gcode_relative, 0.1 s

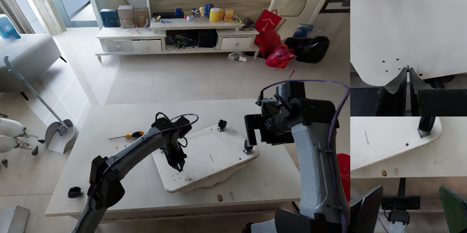R 273 -357 296, 44 -1 -90, -1 -100 1, 87. L 273 -65 117, -2 -16 -99, 30 -94 15, 5. Camera -47 -39 800, 68 -2 -73, -5 -100 -1

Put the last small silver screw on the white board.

T2 G91 G1 X0.3 Y-0.4 Z-5.0 A-0.4 B-0.2 C-0.2 S0.0
